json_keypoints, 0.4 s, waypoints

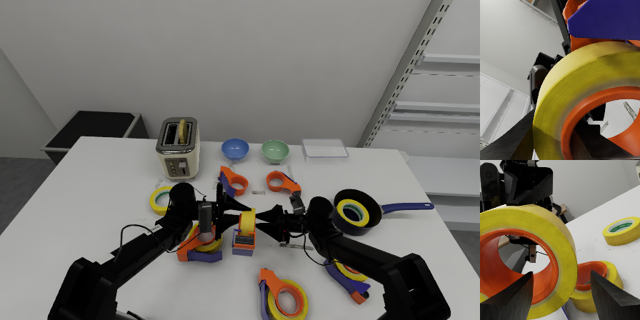R 298 -15 160, 2 100 1, 88 -2 -47, 49. L 284 27 222, -3 -100 -1, -51 2 -86, 26. Camera -65 38 802, 70 2 -72, 4 -100 2
{"right": {"points": [295.4, -135.0, 158.9, 267.8, -14.5, 176.0, 328.3, -15.6, 143.5]}, "left": {"points": [287.5, 146.6, 222.8, 272.6, 27.0, 202.2, 296.4, 26.2, 242.0]}}

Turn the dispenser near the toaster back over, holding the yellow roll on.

{"right": {"points": [296.2, -107.2, 158.9, 268.9, 13.6, 176.7, 331.0, 11.9, 143.4]}, "left": {"points": [287.7, 146.6, 222.7, 279.4, 26.8, 213.4, 289.6, 26.5, 230.6]}}
